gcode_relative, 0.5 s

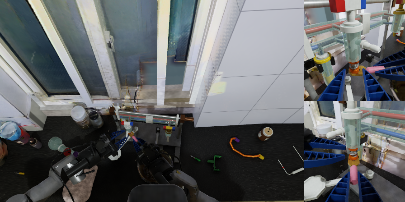R 412 64 170, 77 58 -26, 61 -80 1, 13. L 437 122 187, 60 -79 -14, -80 -60 0, 29. Camera 45 -24 1316, 45 1 -89, -1 -100 -2

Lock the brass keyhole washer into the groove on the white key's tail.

T1 G91 G1 X0.0 Y0.2 Z2.1 A0.0 B0.0 C0.0 S0.0
T2 G91 G1 X-9.6 Y11.2 Z1.7 A0.0 B0.0 C0.0 S29.6
